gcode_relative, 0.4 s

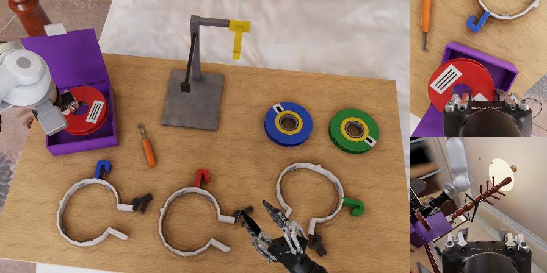R 382 -89 311, 54 73 43, 19 -60 78, 61. L 570 386 197, 24 12 -96, -66 75 -8, 43. Camera 151 -32 1072, 44 7 -90, 17 -99 0

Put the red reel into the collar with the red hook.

T1 G91 G1 X6.6 Y27.8 Z3.9 A-5.0 B-7.1 C7.8 S60.2
T2 G91 G1 X-27.0 Y-47.7 Z8.6 A-6.5 B-5.1 C-6.9 S0.0
